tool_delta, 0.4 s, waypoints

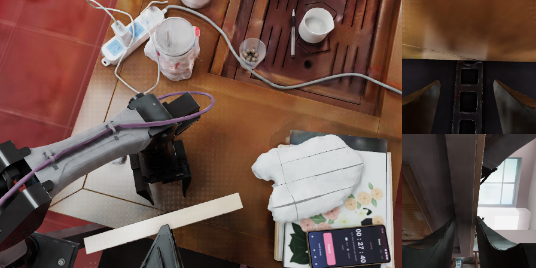R -61 589 -47, -27 0 96, -1 -100 0, 25. L -74 783 21, 7 90 -44, 97 5 25, 66. Camera 833, 0 98 19, 100 0 0

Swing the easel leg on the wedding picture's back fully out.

R500500500500500500475 L475502495494498499501
